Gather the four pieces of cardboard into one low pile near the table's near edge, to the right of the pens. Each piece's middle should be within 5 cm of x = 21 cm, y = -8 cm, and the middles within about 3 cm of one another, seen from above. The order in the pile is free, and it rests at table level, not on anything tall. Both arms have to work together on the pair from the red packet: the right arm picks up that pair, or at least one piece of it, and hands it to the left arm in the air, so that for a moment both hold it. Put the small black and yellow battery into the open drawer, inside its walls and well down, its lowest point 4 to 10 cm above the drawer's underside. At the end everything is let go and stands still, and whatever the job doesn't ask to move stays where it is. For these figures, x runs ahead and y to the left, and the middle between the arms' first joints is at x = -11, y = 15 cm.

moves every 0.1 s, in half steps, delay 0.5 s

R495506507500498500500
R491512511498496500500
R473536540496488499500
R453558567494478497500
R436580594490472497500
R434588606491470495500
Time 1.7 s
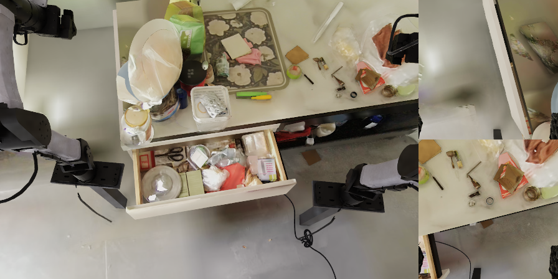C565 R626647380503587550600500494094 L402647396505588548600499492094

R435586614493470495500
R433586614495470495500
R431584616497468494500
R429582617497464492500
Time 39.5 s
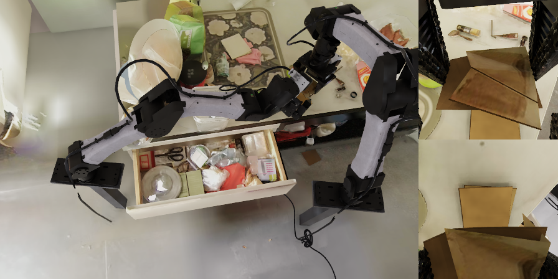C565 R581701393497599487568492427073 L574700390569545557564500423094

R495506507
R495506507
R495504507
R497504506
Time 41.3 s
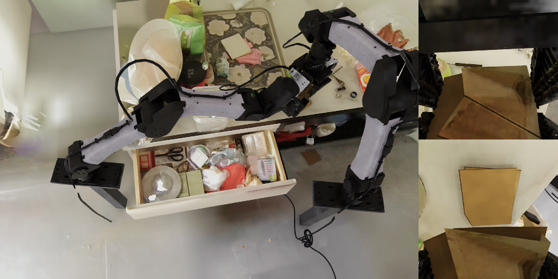C565 R578701391496599487566493425073 L575700390569545557564499423073

R500504502
R500504502
R500504502
R500504502
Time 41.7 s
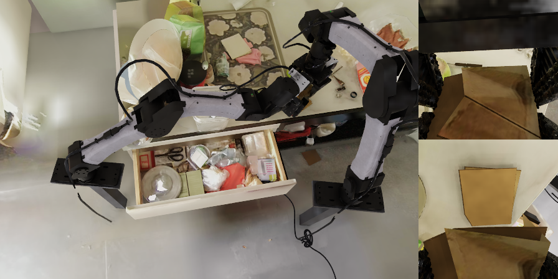C565 R578701391496599487566493425073 L575700390569545557564499423073

R500504502
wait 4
R500500502502500500520
R500500502502500500520
R500500502502500500512
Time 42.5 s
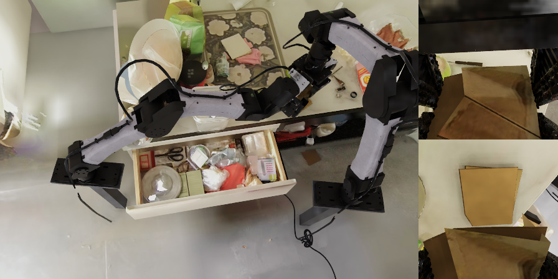C565 R577702391495599487566494425073 L574700390568545557564500423073

hold
hold
hold
R502496502
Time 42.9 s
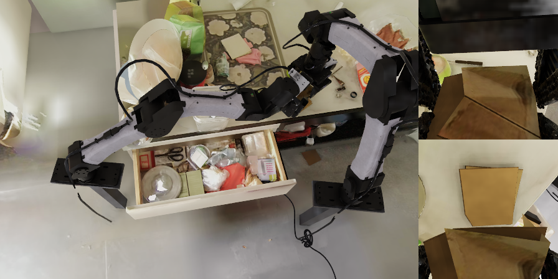C565 R577702391495599487566494425085 L574700390568546557564499424073

R502496502
R514488512
R525482523
R544472540502494498500 L502502500
R560464552502490498500 L502506502
R575484560503464494500 L506524501
R579512562507442489500 L508540503
R580530568512416486500 L513560504
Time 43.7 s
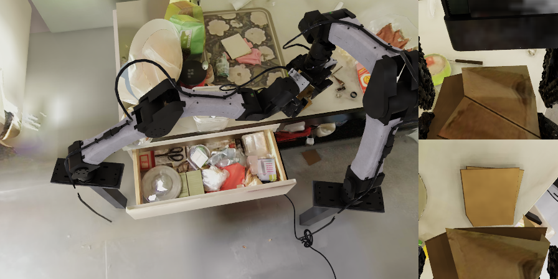C565 R577702391495599488566495425091 L574701390568546557565499424073

R580534584520398487500 L513574504
R581532606531390488495 L515572504
R579532616535386489495 L515562504
R570528615535392489490 L513542504503500494500
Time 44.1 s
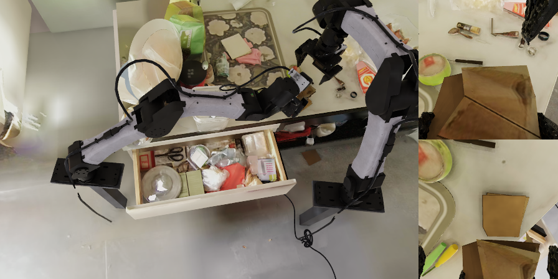C565 R584695401493600497571503430091 L574701390568546557565499424073

R564528610535398489490 L512526502503500494500
R549524594529416492490 L510514503503500494500
R539520581525430494490 L508512503503500494500
R523516563518450498490 L506510503503500494500
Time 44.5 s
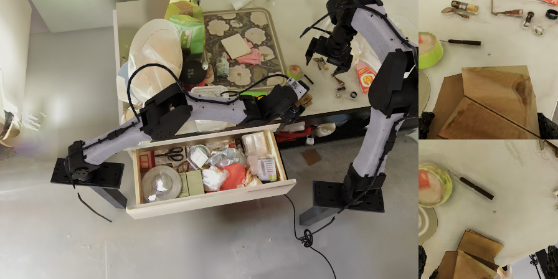C565 R595698410496600504594505466089 L575713390567548557565500424073

R513514551514466500490 L504510501
R505514540510478503492 L502510502
R505514534506486503500 L500514502
R506514529505492503500 L500516502
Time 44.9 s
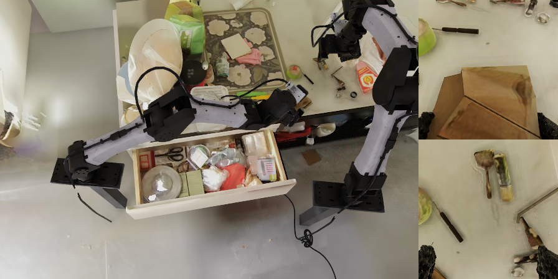C565 R605700421496599515599502510074 L576717391567548557565500424073

R508516527505494503500 L500518500
R508516527503496504500 L500518500
R508516527503498504500 L500516500
R508516525503498506500 L498518502
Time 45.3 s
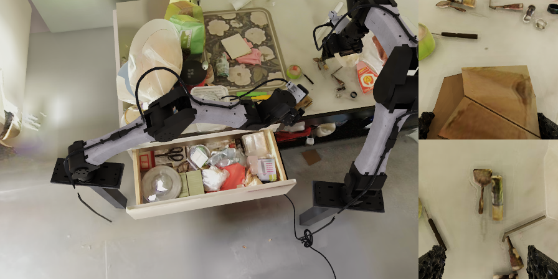C565 R607701425495598520597499526061 L577716391568546557565499424073

R507516523 L498518502
R507516523 L500518500
R507516523 L500518500
R507516523 L500518500
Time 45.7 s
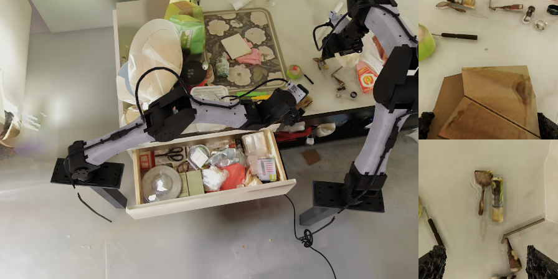C565 R607700425495598520596499528061 L577716391568546557565499424073

R507516523 L498518500
R507516523 L500518500
R507514521 L498518500
R504508516 L498518500
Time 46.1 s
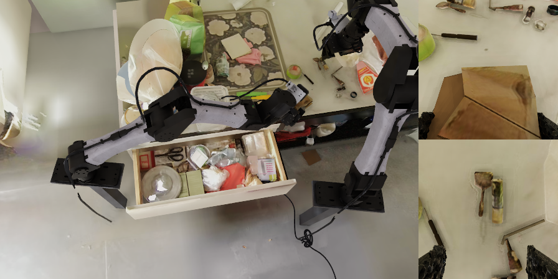C565 R607700425495598520596499528061 L577716391568545557565499424073

R499500510 L498518500
R497498508 L498518500
R499498506 L498518500
R499498506 L498520500
R499498506 L496522501
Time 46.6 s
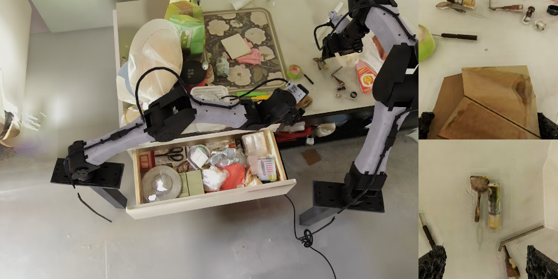C565 R608703427493598520596501528061 L577716391568545557565499424073

R499498506 L496518501
R499498506 L496512501
R499498506 L496510499
R499498504 L496510501
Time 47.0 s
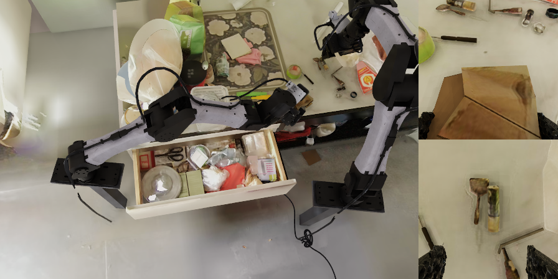C565 R608703427493598520596501528061 L577716391569544557564498424073

R499500504 L496510501
L496510499
L496510499
L496510499
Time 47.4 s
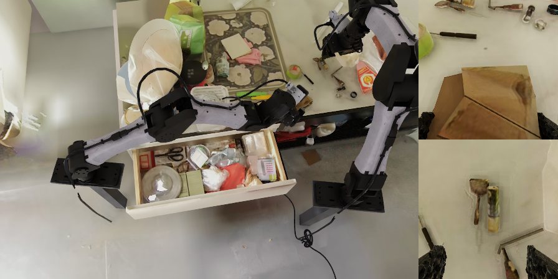C565 R608703428493598521596501528061 L577717391569544557564498424073

L496510501
L496510501
L496510501
L496510501
L496510499
L496510501
L498508500
L498504500
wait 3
R501502504500500498495
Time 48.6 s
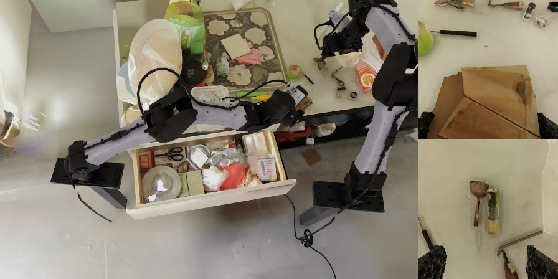C565 R608703428493597521596501528061 L577718391569545557564499423073

R503504506500498498495
R508520515500498498490 L500504500
R511538519500496498490 L500504500
R513560520500496498490 L500506500
R515572520500496500490 L498506502
R512572513502498500490 L498506502
R508574501500500500490 L498506500
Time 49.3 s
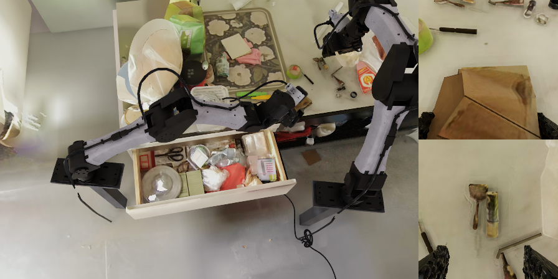C565 R608703429493597521596501529055 L577718391569545557564499423073

R505564493498500500490 L500506500
R503550495498500500493 L500504500
R503536495 L500504500500500502517
R503530492 L500504500500500502517
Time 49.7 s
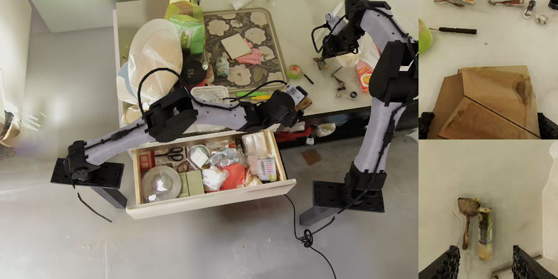C565 R609711433493597522595500531039 L577719391569545557564499423073

R504526487 L498504500500500502511
R504524483
R503522481
R503522481494500499500
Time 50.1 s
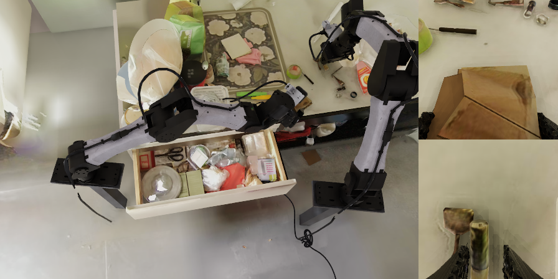C565 R610719434493597522595500531028 L577719391569545557564499423076

R503520481494500499500
R503520481494502501500
R503520481494502501500
R503518481494502501500
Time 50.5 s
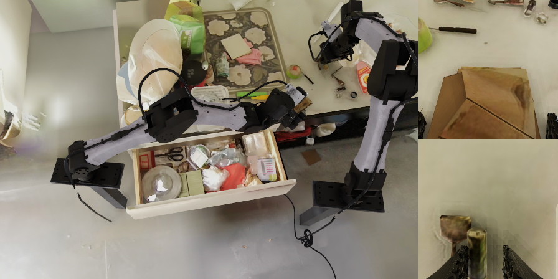C565 R610720435493597524595500531027 L577719391569545557564499423089

R503518481494502499500
R503516481494502499500
R503516481494502499500
R503516481494502499500
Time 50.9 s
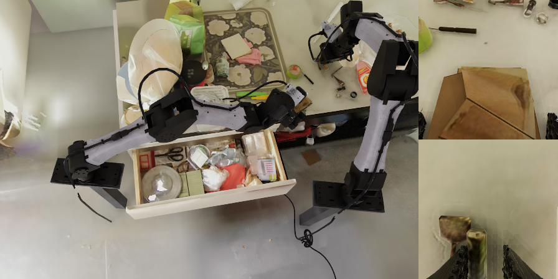C565 R610720435493597524595499532027 L577719391569545557564499423089

R503516481494502499500
R503516481494502499500
R504512485
R504510487
R504510487
R504510487
R504510485
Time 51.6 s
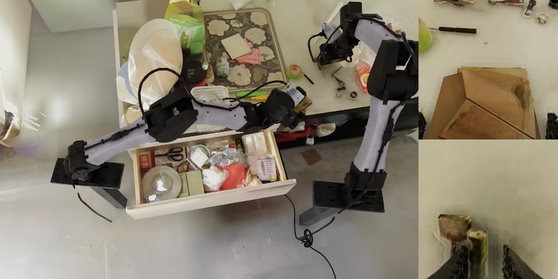C565 R610721434492597523595500532027 L577719391569545557564499423089

R504510485
R502510488
R502510488494502499500
R504510487494502499500
R504510487494500499500
R502510488494500499500
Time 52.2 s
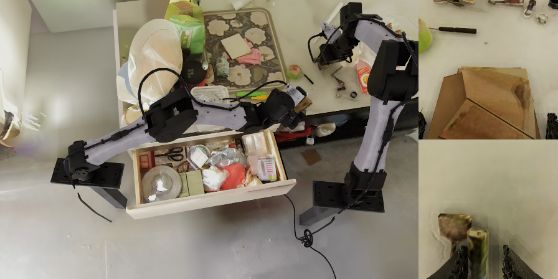C565 R610721434492597524595500532027 L577719391569545557564499423089

R504510487494502499495 L500498500
R504510487494502499495 L500494500
R504510487494502499490 L500472500
R504510487494502499490 L500450500
R506510487494502499491 L500418500
R506510487494502497493 L500386500
R508510487494502497494 L500360502
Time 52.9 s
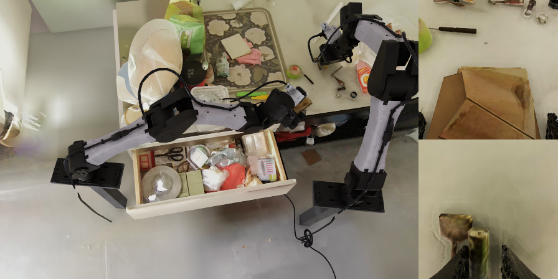C565 R609721434492597524595500532024 L577719391569545557564499423089

R508510487494502497495 L502332502501500494500
R508504487494502497495 L486318498502502488500
R508498487494502497505 L467314492503504481500
R510470484494502497500 L425316480502508482500
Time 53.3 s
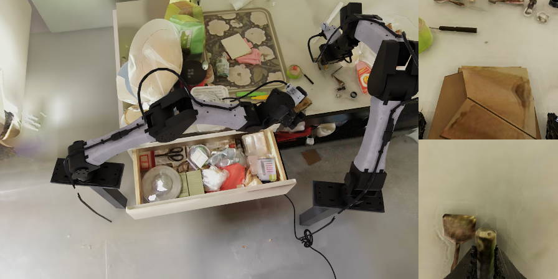C565 R609721434491597524595501532014 L576719391568547557564500423089

R508442485494502497500 L399326470502514482500
R508410485495502497500 L386326465501518478500
R507378489 L387316471502520471500
R495378478503496495500 L387314473502520469500
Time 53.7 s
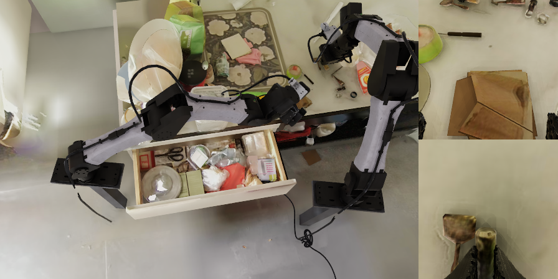C565 R609721434491597524595501532013 L573711390564552556564504423089

R483386462503492495500 L387320471502520471500
R458406431503480495500 L384332466502522473500
R437426412501470496500 L379344460501524478500
R426448405499466496500 L371362457498524484500
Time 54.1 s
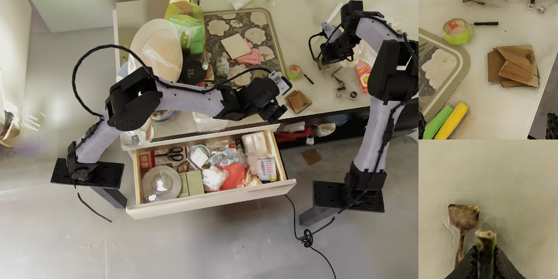C565 R609718433491597520595502532013 L553698384563557552560506420089

R429452423502468498500 L364372454498524488500
R453456452506476499500 L368386452497524490500
R472458474508484499500 L372400449495524495500
R484462488508490501500 L397420454495522497500
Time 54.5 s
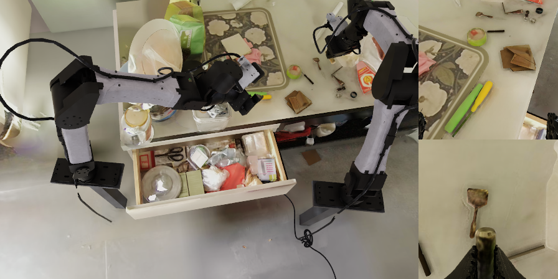C565 R607706428490597521594502535013 L531679380570553548554503416089

R487464492506492501500 L415440457495520497500
R487464494506494501500 L444462463494518499500
R487464496506494501500 L463472469495514497500
R487462496506494501500 L480472474497512494500
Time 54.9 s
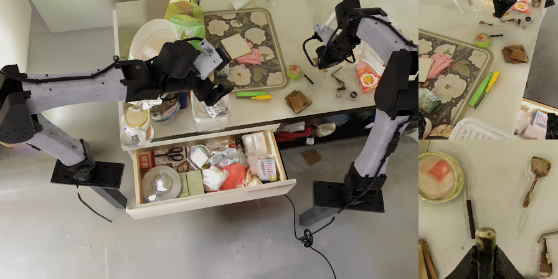C565 R598704416489598517588502547013 L510661375576550542548501412089

R487462496508494501500 L489466479499510490500
R488462498508496501500 L492460483500508488500
R488462498508496501500 L492456487500506486500
R487462496506496501500 L492456487500506486500
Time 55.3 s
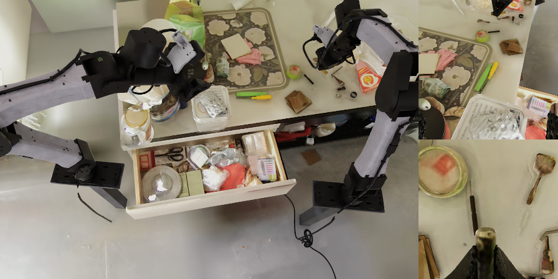C565 R598704415489598516587502549013 L497655372577552538543501410089

R487462496506496501500 L492454489502506486500
R487462496506496501500 L494454487502504486500
R488462498508496501500 L494454489502504486500
R486462498508496501500 L494454489502504486500
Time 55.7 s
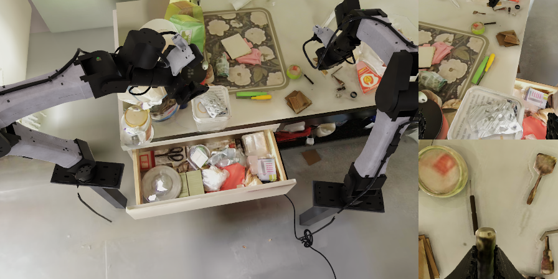C565 R598704415489598516587502549013 L496657371576555535541500409089

R488466500508496501500 L494454489502504486500
R492472499506496501500 L494454487502504486500
R492476499 L494454489502504486500
R492476499 L496458488502504486500
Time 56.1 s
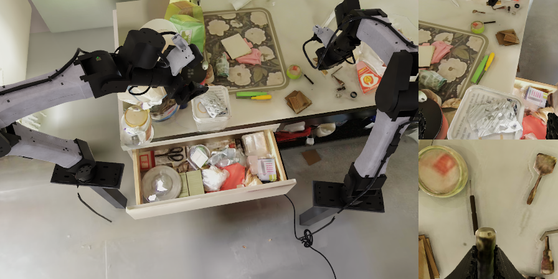C565 R598704415489598516587502549013 L496657371576555534541500409089

R494476499 L499464490500504488500
R494476497 L499466490500504488500
R494476497 L499466492500504488500
R494476497 L499466492500504488500
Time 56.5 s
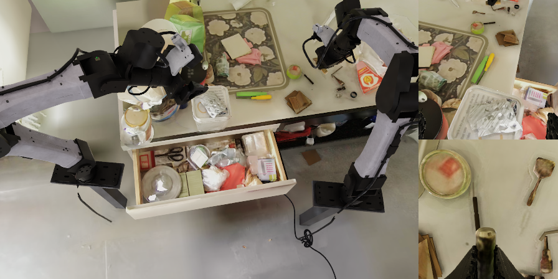C565 R597703415489598518587501549013 L496656371577554535541500409089

R494476497 L497466492500504488500
R494476497 L497466492500504488500
R494478499 L497466492501502490500
R494486499 L497466492501502490500
R494494499 L497466492503502490500
R496498499 L499464494502502488500
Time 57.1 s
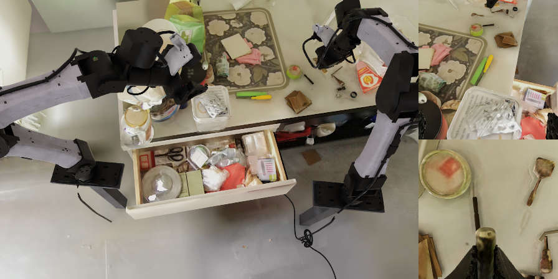C565 R597702415489598518587501550013 L496655370577554534540500409089

R496498499 L497464494502502488500
L499464494502502488500
R498498498 L499464492502502488500
R498498498 L499464494502502488500
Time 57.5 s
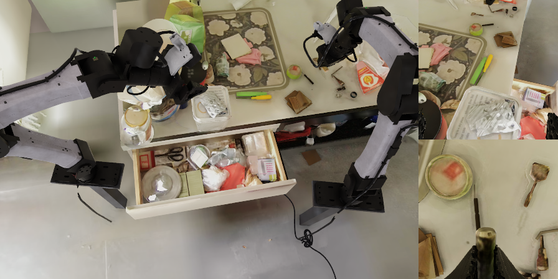C565 R596700415488597520586500550013 L496656370577554534540500408089

R498498498 L497464494502502488500
L499464494502502488500
L499464494502502488500
R498498498 L499464494502502488500
L497464494502502488500
L499464494502502488500
L499468494501502490500
R498498502 L501472496501502490500
R498496502 L501474496501502492500
R499496504 L501474496501502492500
R501496504 L501474496501502492500
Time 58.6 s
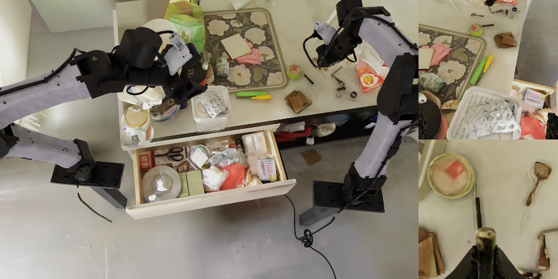C565 R596700415488597520586500551013 L496655370578553534540500408089

R501496504 L501474496501502492500
R501496504 L501474496501502492500
R496496499 L501474496501502492500
R491496493502498500500 L502476498501502492500
R469498464502488500500 L502480500501500494500
R451502436500478500500 L502482502
R424510400500466502500 L502482502
R407510386502458502500 L502482502
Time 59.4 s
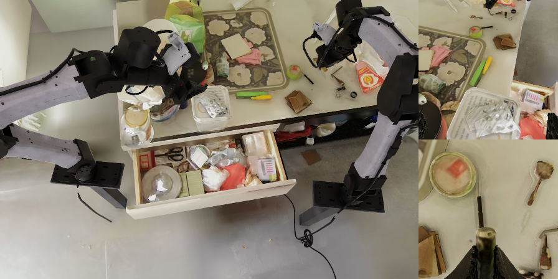C565 R596700415488597519586501551013 L495654370578552534540499408089

R398512377505454503500 L502484502
R395510381507454505500 L502482502
R397512385507454505500 L502482502
R397512385507456505500 L502482502
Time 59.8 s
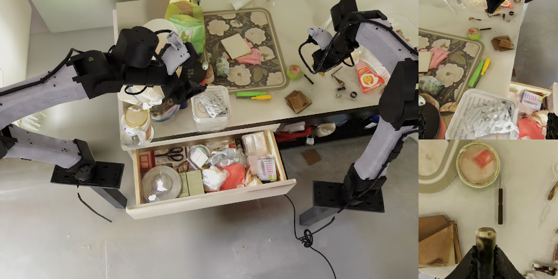C565 R590699407487598517582501558013 L495653369579552533539499408089

R397514383505458505500 L502484502
R397514383505460505500 L502484502
R400516387505464503500 L502484502
R402516390505468503500 L502484502
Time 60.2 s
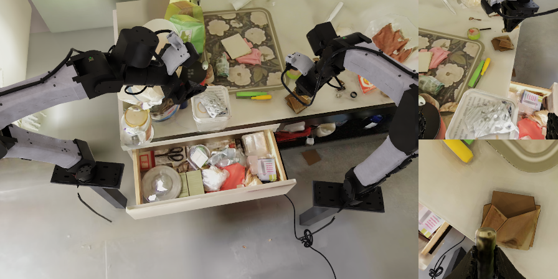C565 R573699384482598512563502578013 L495653369579552533539499408089

R415530409505474503500 L502484502
R430542429505482503500 L502486502
R450576462504494501500 L502488502
R462606485506500499500 L502490502
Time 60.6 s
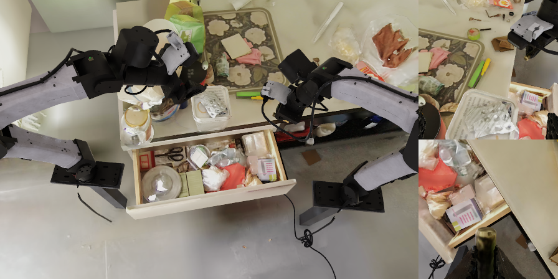C565 R555699362477597507536502593013 L495653369579552533539499408089

R475640506506506497500 L502490502
R480654517506508499500 L502490502
R477656525509508505500 L502490502
R472654530511508509500 L502490502
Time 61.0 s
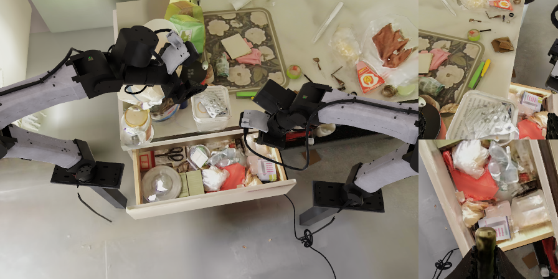C565 R541702343473596501514503599013 L495653369579551533539499408089

R470642530512508511500 L502490502
R470630530512508511500 L500492502
R474602528512508513500 L500494502
R479582525512508511500
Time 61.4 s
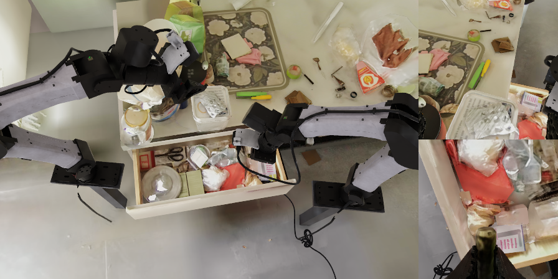C565 R540719339477597498511505599013 L495652369579551533539499408089

R487554520509508509500
R492538517509508505500
R500528514506508503500
R508526511506508499500
